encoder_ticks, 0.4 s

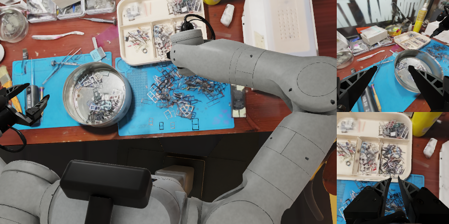R joints -3 -61 -26 -99 137 20 -52, 449 -51 66, 33 7 -94, 26 -97 2, 22. L joints 124 -80 -153 -121 2 30 -83, 252 400 176, 74 -31 -59, -38 -92 1, 82. Camera 135 -145 1019, 11 15 -98, 11 -98 -14
2015,1359,1747,927,3604,2271,1456,22,3455,1136,308,668,2074,2384,1103,82

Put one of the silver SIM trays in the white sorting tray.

1997,1352,1771,956,3627,2251,1438,16,3455,1136,308,668,2074,2384,1103,82
